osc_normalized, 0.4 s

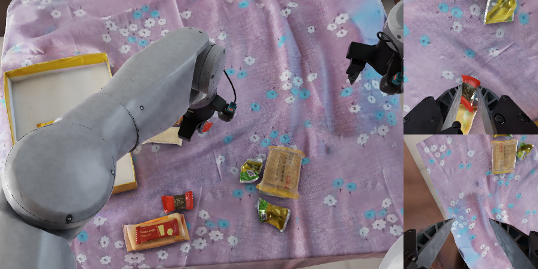R 294 -444 157, 0 0 -100, 71 71 0, 66. L 420 -149 29, 1 -8 -100, -65 75 -6, 24. Camera 100 2 825, 34 -17 -93, -44 -90 0

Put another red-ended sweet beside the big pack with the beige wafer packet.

[0.000, 0.000, 0.000, 0.000, 0.000, 0.000, -0.58, -0.002, 0.002, -0.014, -0.002, 0.000, 0.000, 0.51]
